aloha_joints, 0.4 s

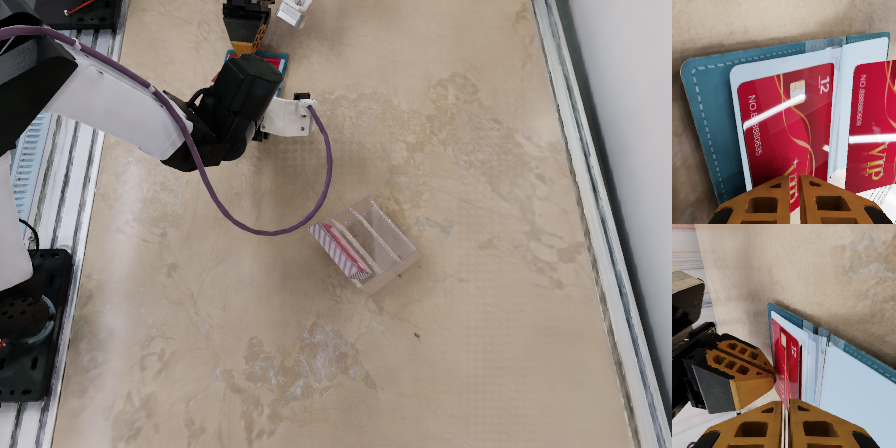R joints 38 110 47 24 -36 66, 284 43 51, 14 85 -51, -12 -50 -86, 0. L joints -11 104 51 -34 44 -2, 258 134 26, -11 -68 -72, -15 -71 69, 0. Camera 382 -537 753, 2 44 -90, 100 -3 1
[-0.200, 1.819, 0.886, -0.596, 0.770, -0.039, 0.00, 0.665, 1.923, 0.818, 0.425, -0.628, 1.156, 0.00]

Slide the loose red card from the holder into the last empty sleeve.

[-0.184, 1.832, 0.893, -0.637, 0.740, -0.012, 0.00, 0.665, 1.924, 0.819, 0.425, -0.628, 1.156, 0.00]
